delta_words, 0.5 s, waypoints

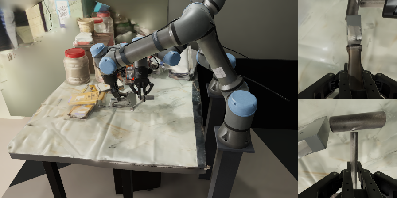R -32 681 1062, 6 90 -42, 99 -12 -12, 15. L -166 711 1124, 28 96 4, 13 0 -99, 24. Camera 771, 0 54 84, 100 0 0

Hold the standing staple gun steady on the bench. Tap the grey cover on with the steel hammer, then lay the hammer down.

R up 2 tipnear 1 ccw 10 tipleft 5 close 15 L down 1 close 24
